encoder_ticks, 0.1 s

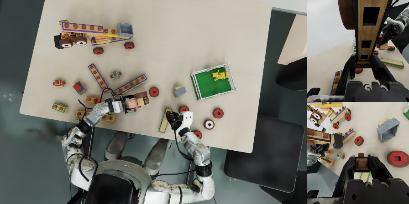R joints -20 -67 7 -17 106 48 -7, 292 -125 102, 56 61 -57, 33 -79 -52, 31. L joints -28 44 -32 2 -39 -16 -31, 315 24 131, 46 -88 7, -87 -47 -17, 31. Camera 268 -50 935, 7 1 -100, 25 -97 0
1826,1287,2127,1855,3250,2592,1967,31,1733,2552,1684,2073,1605,1870,1693,31

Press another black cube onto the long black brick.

1708,1334,2172,2003,3247,2661,2100,0,1767,2531,1674,2066,1708,1826,1781,0
